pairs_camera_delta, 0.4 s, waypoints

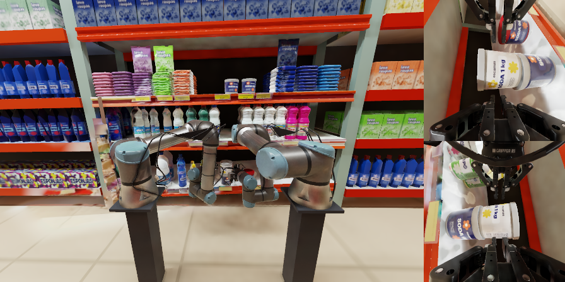R 167 226 1186, -19 -6 98, 6 -100 -5, 16. L 38 210 1241, 52 -1 85, -8 100 6, 15. Camera 277, -2 -97 -25

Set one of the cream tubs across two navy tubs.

R: position x=+8 y=-7 z=+17 rotation rx=+0.2 ry=+0.5 rz=+0.1 grip=-1 | L: position x=+10 y=-7 z=+17 rotation rx=+0.1 ry=-0.1 rz=-0.2 grip=+1
